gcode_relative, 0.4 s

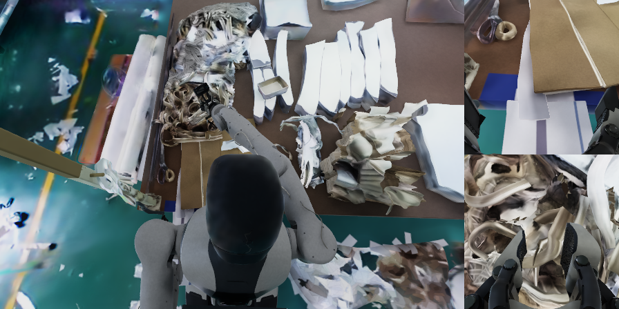R 672 179 151, 70 51 -49, 59 -81 1, 39. L 99 264 71, 99 0 -17, 0 -100 1, 121. Camera 22 9 1166, 33 2 -94, 3 -100 -1

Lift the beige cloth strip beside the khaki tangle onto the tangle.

T1 G91 G1 X-7.6 Y-13.7 Z15.6 A0.0 B0.0 C0.0 S40.3
